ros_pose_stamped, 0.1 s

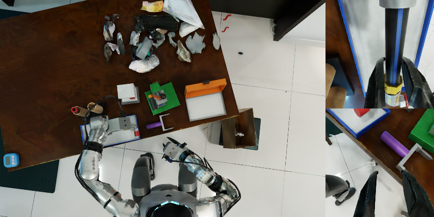R 229 -11 78, 56 62 -55, 78 -61 12, 28. L 290 240 59, -13 -4 -99, -98 -15 14, 18. Camera 261 5 1189, 10 -1 -99, -5 -100 0
right_pose: {position: {x: 0.2292, y: -0.0115, z: 0.0782}, orientation: {x: -0.778, y: -0.412, z: -0.447, w: 0.160}}
right_gripper: {position: 0.0283}
left_pose: {position: {x: 0.2900, y: 0.2396, z: 0.0593}, orientation: {x: 0.756, y: -0.651, z: -0.038, w: 0.058}}
left_gripper: {position: 0.0177}

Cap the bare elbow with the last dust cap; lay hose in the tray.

right_pose: {position: {x: 0.2322, y: -0.0123, z: 0.0797}, orientation: {x: -0.781, y: -0.407, z: -0.446, w: 0.160}}
right_gripper: {position: 0.0273}
left_pose: {position: {x: 0.2895, y: 0.2501, z: 0.0574}, orientation: {x: 0.757, y: -0.650, z: -0.053, w: 0.041}}
left_gripper: {position: 0.0000}
